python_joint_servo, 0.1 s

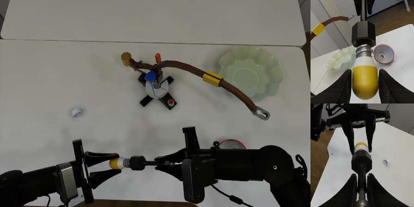R joints 25 77 -57 63 58 -114, 202 -22 297, 2 86 -51, 91 19 36, 9. L joints -10 68 -18 74 -63 -14, 201 87 240, 35 -92 -16, -85 -25 -47, 28. Camera 106 -16 863, 38 3 -93, 9 -100 0
right.servo_j([0.439, 1.341, -0.998, 1.096, 1.020, -1.997])
right.gripper.move(0.009)
left.servo_j([-0.171, 1.182, -0.314, 1.293, -1.092, -0.245])
left.gripper.move(0.028)

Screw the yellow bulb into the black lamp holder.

right.servo_j([0.455, 1.350, -0.998, 1.100, 1.005, -2.005])
right.gripper.move(0.000)
left.gripper.move(0.024)
